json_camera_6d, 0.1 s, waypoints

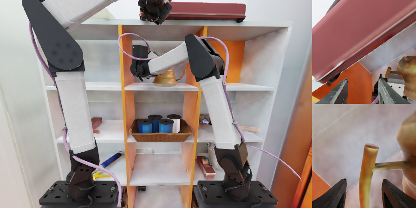R -39 -207 743, 26 -28 92, 78 63 -3, 39. L -5 -351 519, -2 -18 98, 79 60 12, 33. Camera 676, 1 -97 -24
{"right": {"position": [-0.039, -0.207, 0.743], "rotation": [0.570, -0.729, -0.379, 0.779, 0.626, -0.032], "gripper": 0.039}, "left": {"position": [-0.005, -0.351, 0.519], "rotation": [0.610, -0.781, -0.136, 0.792, 0.597, 0.124], "gripper": 0.033}}

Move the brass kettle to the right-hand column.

{"right": {"position": [-0.039, -0.208, 0.764], "rotation": [0.560, -0.733, -0.386, 0.799, 0.602, 0.017], "gripper": 0.039}, "left": {"position": [-0.005, -0.351, 0.519], "rotation": [0.606, -0.785, -0.126, 0.795, 0.595, 0.119], "gripper": 0.034}}
